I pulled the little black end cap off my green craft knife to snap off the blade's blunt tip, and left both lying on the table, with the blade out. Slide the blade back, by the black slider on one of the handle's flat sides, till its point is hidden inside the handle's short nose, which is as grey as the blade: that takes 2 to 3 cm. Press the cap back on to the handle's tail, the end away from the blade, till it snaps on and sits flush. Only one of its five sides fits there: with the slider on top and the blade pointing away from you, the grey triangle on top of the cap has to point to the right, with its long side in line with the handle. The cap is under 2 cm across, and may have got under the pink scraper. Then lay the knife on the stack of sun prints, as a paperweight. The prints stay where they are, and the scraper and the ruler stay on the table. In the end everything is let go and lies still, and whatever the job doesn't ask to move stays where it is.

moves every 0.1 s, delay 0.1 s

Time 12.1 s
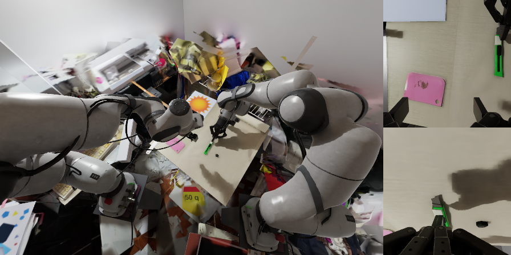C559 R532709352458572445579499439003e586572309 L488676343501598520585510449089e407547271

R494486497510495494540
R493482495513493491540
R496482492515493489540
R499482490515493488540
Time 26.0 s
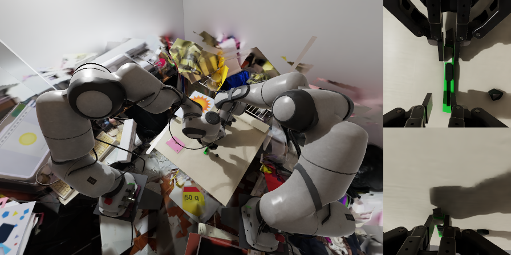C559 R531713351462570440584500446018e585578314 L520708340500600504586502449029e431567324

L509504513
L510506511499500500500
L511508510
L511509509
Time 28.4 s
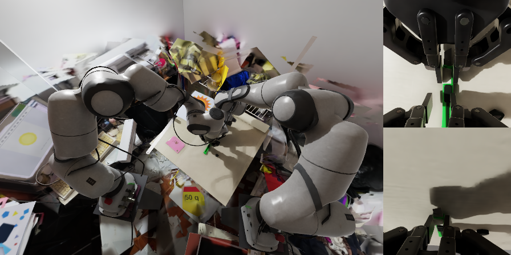C559 R531713351462570440584500446018e585578314 L524711346499600503586502449025e434571328

L501501500500500499475
L501501500500500499485
L501501500500500499495
hold
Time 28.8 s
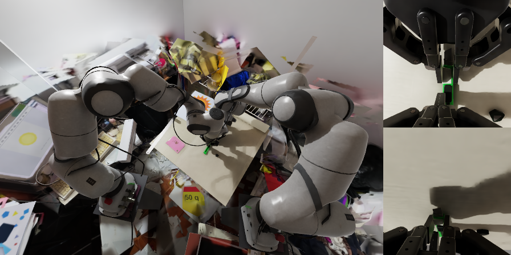C559 R531713351462570440584500446018e585578314 L524711346499600502586502449000e434571328

hold
hold
hold
hold
hold
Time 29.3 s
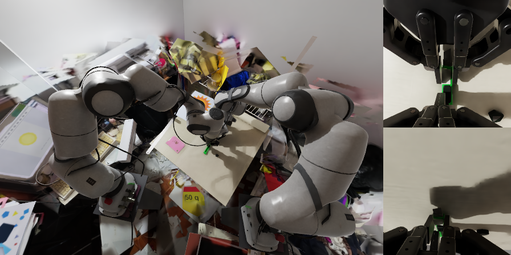C559 R531713351462570440584500446018e585578314 L524712346500600502586501449000e434571328

hold
L496499495
L493498490
L489498484
L486497479
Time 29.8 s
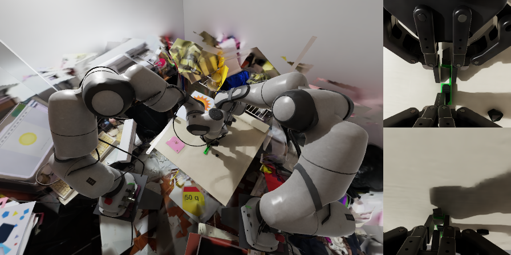C559 R531713351462570440584500446018e585578314 L524712344500600502586500448000e434571328

L483495477
L480494474
L480494473
L480494473
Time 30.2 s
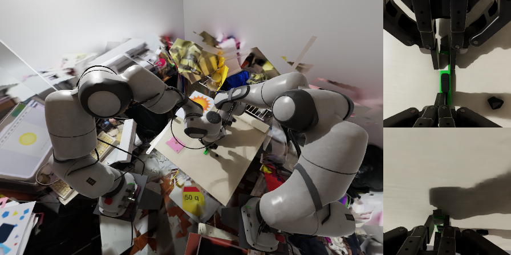C559 R531713351462570440584500446018e585578314 L521713338501600501585500447000e433569326

L485493482502498501500
L489491490502497501500
L497490503502497501500
L503491513502497500500
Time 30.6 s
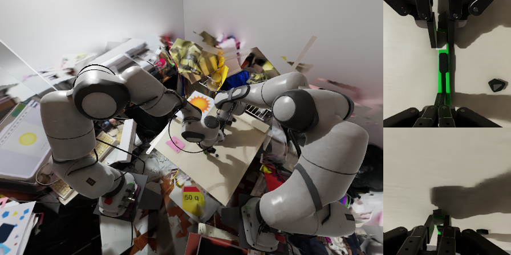C559 R531713351462571440584500446018e585578314 L519713334500600501585501447000e433568324

L503492513502497500500
L502493511
L500494506
L499495503
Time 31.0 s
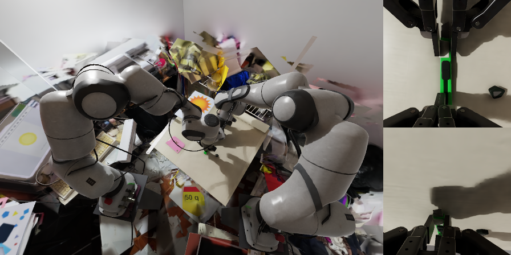C559 R531713351462571440584500446018e585578314 L520712337501600502585500448000e433568324

L499495502
L499495502
L499495502
L498496501
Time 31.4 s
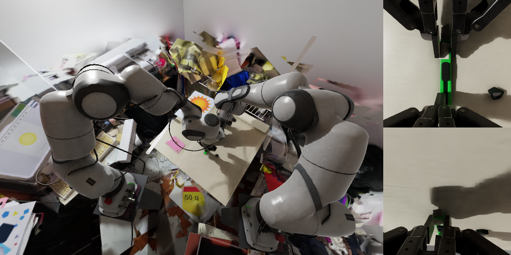C559 R531713351462571440584500446018e585578314 L520712338501600502585500448000e433568324

L497497500
L497497499
L498498499
L499499498
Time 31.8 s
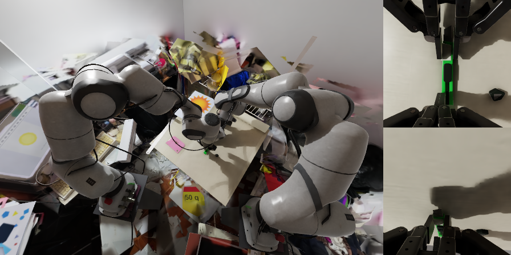C559 R531713351462571440584500446018e585578314 L520711338500600503586501449000e432567324

L499500498
L500500498
hold
hold
L496494501502500500528
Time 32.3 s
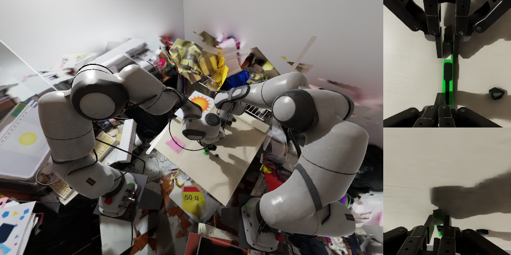C559 R531713351462571440584500446018e585578314 L520711338500600503586501449000e432567323

L492487503503499500528
L497490508503500500525
L501494511501500500515
L506500513500500500506
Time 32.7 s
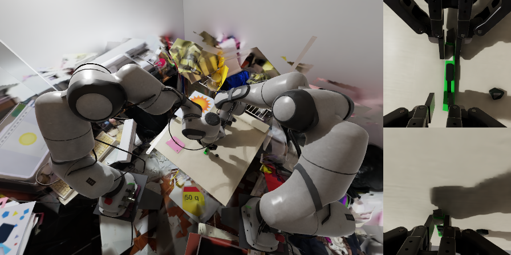C559 R531713351462571440584500446018e585578314 L519709339500600505586502450025e432566322

L508504513
L510506513498501500500
L511509512497502500500
L512511511497503500500
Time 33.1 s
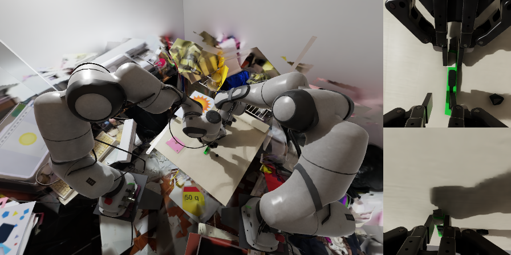C559 R531713351462570440584500446018e585578314 L521707342500600506587503451028e432566323

L512512510497503500500
L511512510497503500500
L509512508497502500500
L508512506498502500500
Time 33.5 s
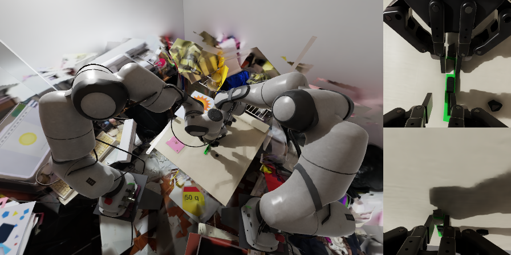C559 R531713351462570440584500446018e585578314 L522708344499600504587503451028e433568324

L506511504498503500500
L505510504498503500500
L505509504499503500500
L505508504
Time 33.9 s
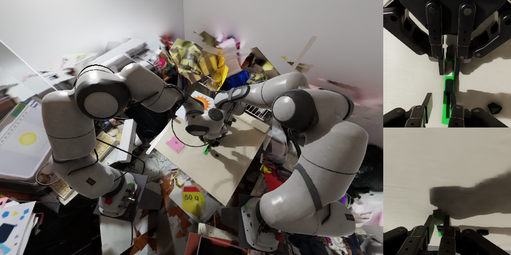C559 R531713352462570440584500446018e585578314 L523709344499600504587502451028e433569325

L505507504
L504507503
L503505502
L502503501
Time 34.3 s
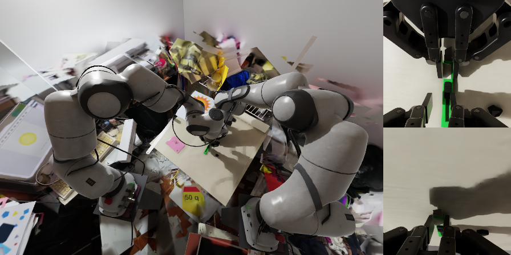C559 R531713352462570440584500446018e585578314 L524711345499600503586502449028e434570326

hold
hold
hold
hold
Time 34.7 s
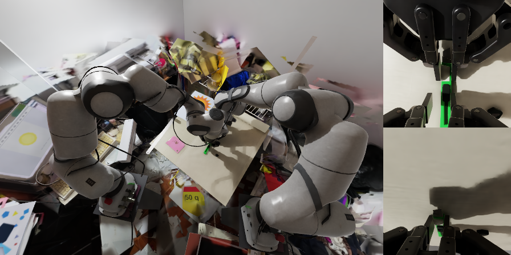C559 R531713352462570440584500446018e585578314 L524711345499600503586502449028e435571327

hold
L498499501
L498499501
L498499501
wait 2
L499501501
L499503501
L499503501
L499502500
L500502499500500499472
L500502499500500499472
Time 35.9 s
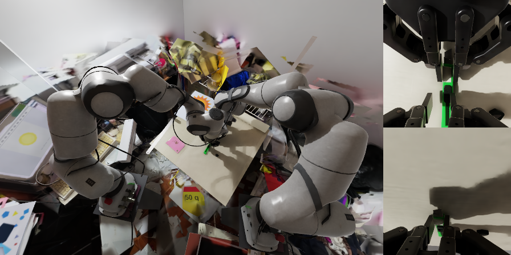C559 R531713352462570440584500446018e585578314 L524711345499600503586502449025e435571327

L500502499500500499475
L500502499500500499485
L500502499500500499495
L501501499
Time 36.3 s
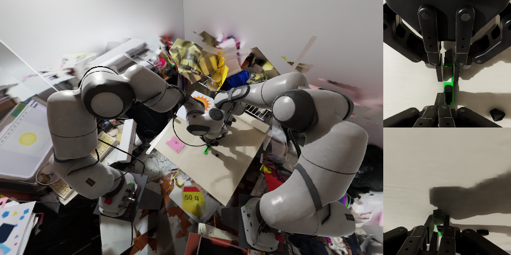C559 R531713352462570440584500446018e585578314 L524712345499600503586502448000e435571327

hold
hold
hold
hold
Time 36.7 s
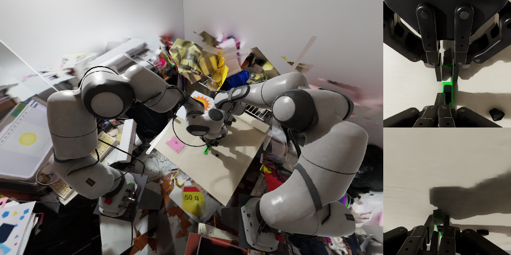C559 R531713352462570440584500446018e585578314 L524712345500600503586502448000e435571327

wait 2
L497499495
L495498491
L491498485
L488497481
L485496478
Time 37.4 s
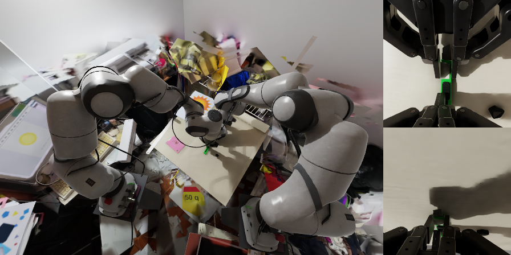C559 R531713352462570440584500446018e585578314 L523712343501600502586501449000e434570326

L484496476
L484495477
L485494479
L489493486
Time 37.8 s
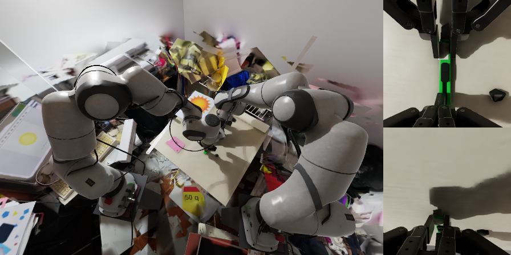C559 R531713352462570440584500446018e585578314 L519713336500600502586501448000e434568324

L492493492
L500492504
L506493513
L507493513
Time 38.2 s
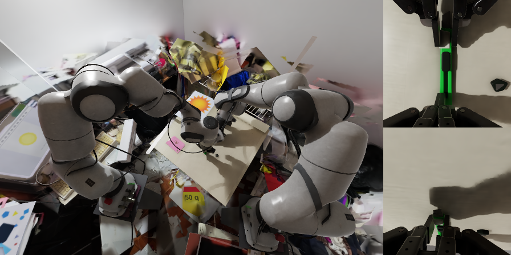C559 R531713352462570440584500446017e585578314 L518713335500600502586501449000e433567322

L505494511
L503496506
L502497504
L501497503
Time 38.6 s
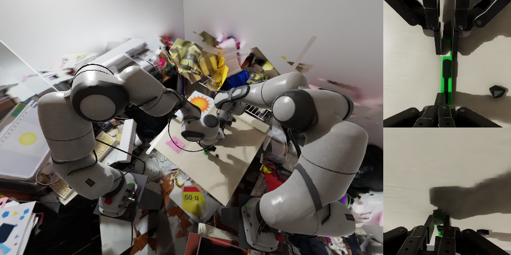C559 R531713352462570440584500446017e585578314 L519712337501600503586501449000e433567323

L501497503
L501498503
L500499502
hold
hold
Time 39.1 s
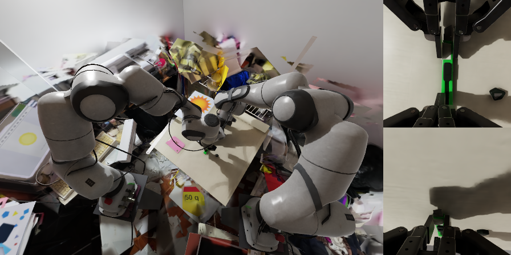C559 R531713352462570440584500446017e585578314 L520711338500600504586502449000e433567323

L500501497
L500501497
L501501497
L501501498
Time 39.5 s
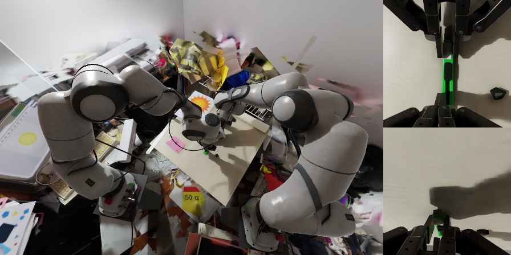C559 R531713352462570440584500446017e585578314 L519711338500600503586502449000e433567323

hold
hold
hold
hold
L496493502502500500528
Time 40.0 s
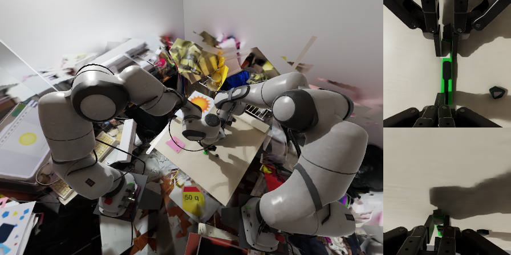C559 R531713352462570440584500446017e585578314 L520711337500600503586502449000e433567323

L492486503504500500528
L497489509503500500525
L501492513502500500516
L503496515501500500506
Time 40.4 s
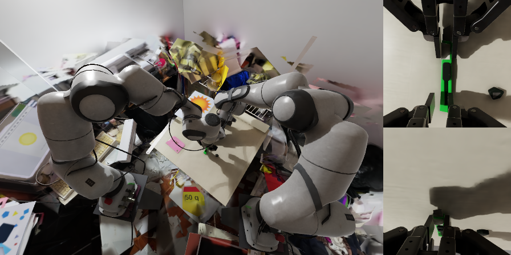C559 R531713352462570440584500446017e585578314 L520710338500600504586502449025e433567322

L506499515
L507502513
L507505511499500501500
L507506510
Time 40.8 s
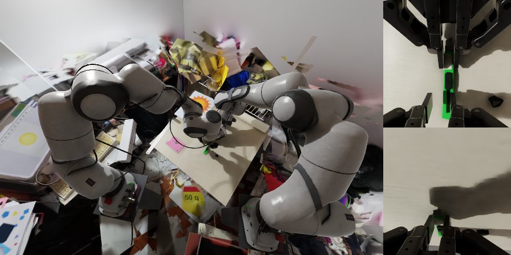C559 R531713352462570440584500446017e585578314 L522709342500600504586502449028e433567324

L507506509
L507506509
L504505507
L502505505
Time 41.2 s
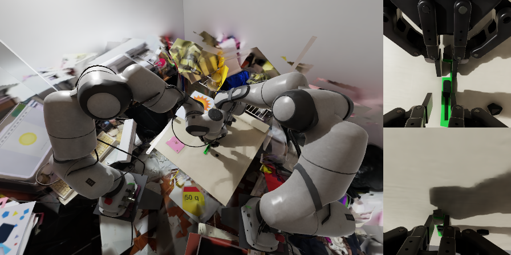C559 R531713352462570440584500446017e585578314 L524711344500600502586501449028e434569326

L501504504
L500503503
L500502503
L500501503
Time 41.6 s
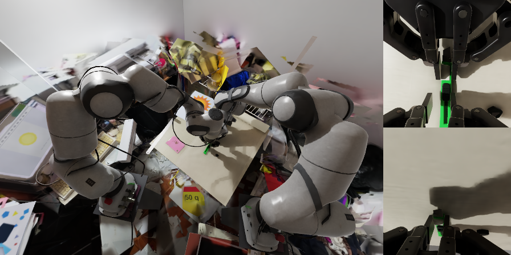C559 R531713352462570440584500446017e585578314 L524711344500600502586501449028e435570326

L500501503
L500501503
L500501502
hold
hold
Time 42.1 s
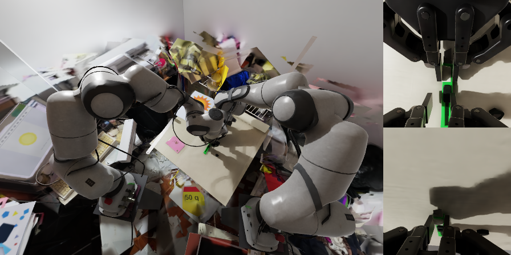C559 R531713352462570440584500446017e585578314 L524712345500600503586502449028e435570326

L500501500
L499502501
L499502501
hold
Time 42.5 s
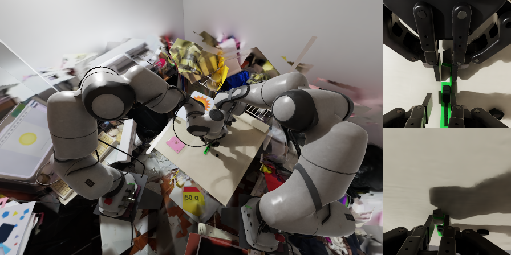C559 R531713352462570440584500446017e585578314 L524712345499600503586502449028e435570326

L500501500500500499472
L500501500500500499472
L500501500500500499475
L500501500500500499485
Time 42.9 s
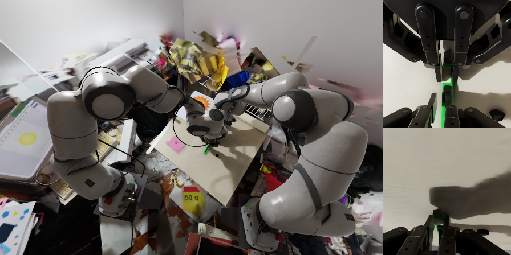C559 R531713352462570440584500446017e585578314 L524712345499600503586502449010e435570326

L500501500500500499495
hold
hold
hold
hold
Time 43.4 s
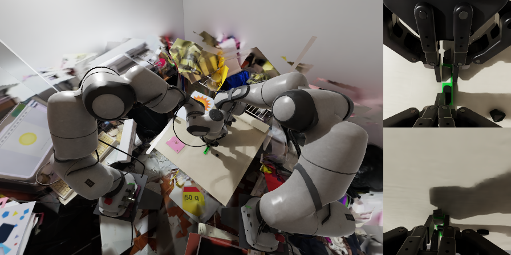C559 R531713352462570440584500446017e585578314 L524712345499600503586502448000e435571326

hold
hold
hold
L496499495
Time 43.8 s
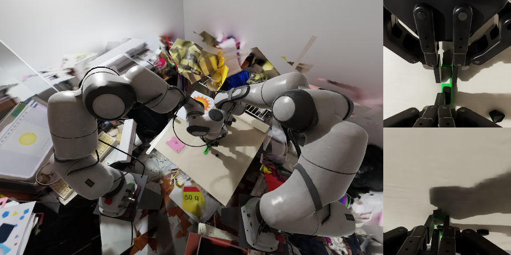C559 R531713352462570440584500446017e585578314 L524712345500600503586501448000e435571326

L494498490
L490498484
L486498478
L483498474
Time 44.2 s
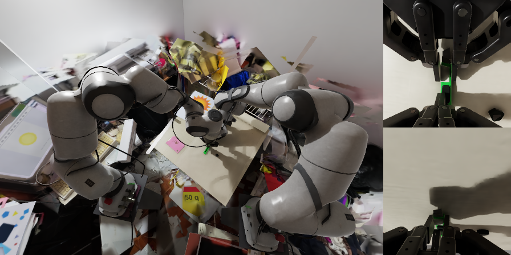C559 R531713351462570440584500446017e585578314 L524712344501600503586501448000e435570325

L481498472
L481498473
L483497475
L488494485
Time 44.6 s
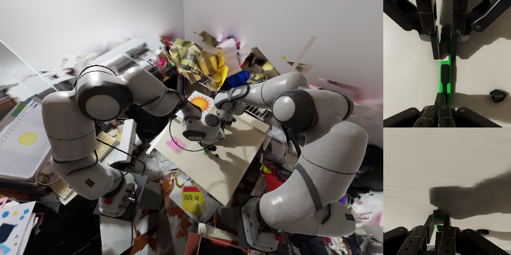C559 R531713351462570440584500446017e585578314 L519714336501600502585500448000e434568323

L491493491
L499493503
L506493512
L506493512
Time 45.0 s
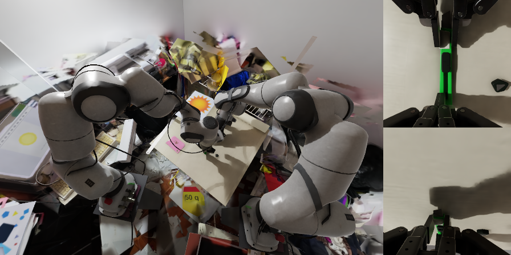C559 R531713351462570440584500446017e585578314 L518713335501600502585500448000e433567322

L506493511
L504495507
L502496504
L502496503
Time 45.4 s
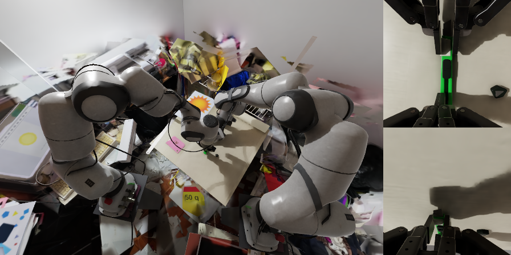C559 R531713352462570440584500446017e585578314 L519713337501600502586500449000e433567322

L502496503
L501497503
L500497502
hold
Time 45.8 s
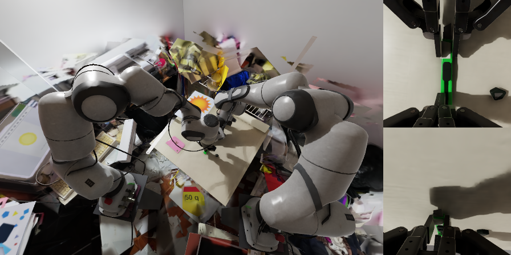C559 R531713352462570440584500446017e585578314 L519712338501600503586501449000e433567322

hold
L500499498
L500500498
hold
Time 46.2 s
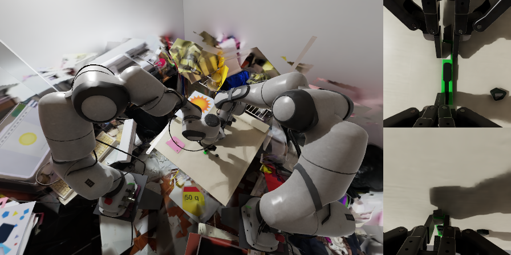C559 R531713352462570440584500446017e585578314 L520712338500600503586502449000e434567322

hold
hold
hold
hold
